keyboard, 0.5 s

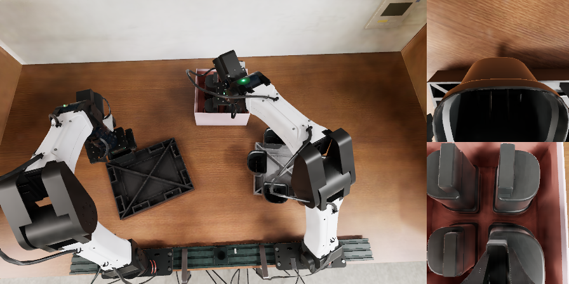R 54 661 435, -2 86 50, 100 2 1, 12. L -310 711 249, 1 100 -1, 92 0 39, 95. Camera 794, -1 93 37, 100 1 0

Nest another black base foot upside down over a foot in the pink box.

R> a2 f14 x12
